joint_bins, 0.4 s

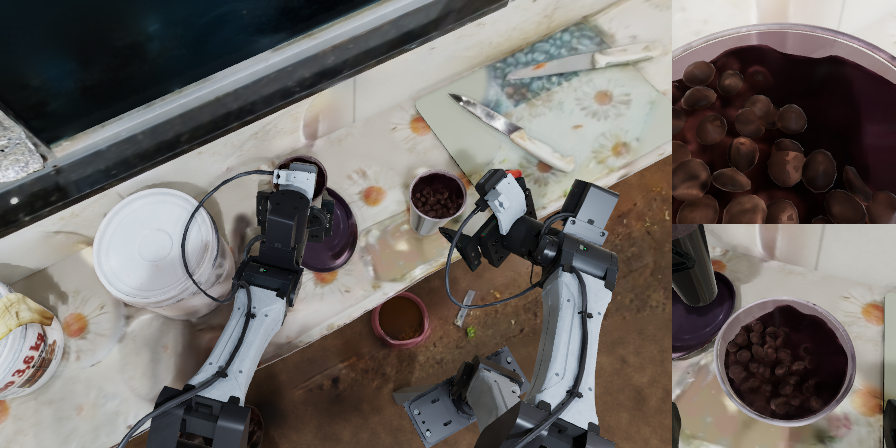R joints -52 67 47 -45 -52 -59, 254 -339 171, 79 27 -56, 33 -94 1, 98. L joints -42 116 76 3 -6 -4, 427 -129 99, 67 -46 -59, -57 -82 -1, 79. Camera 100 -27 957, 28 -15 -95, -46 -89 0

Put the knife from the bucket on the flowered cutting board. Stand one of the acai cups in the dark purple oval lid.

155 142 92 207 142 165 254 128 132 130 133 128 129 190
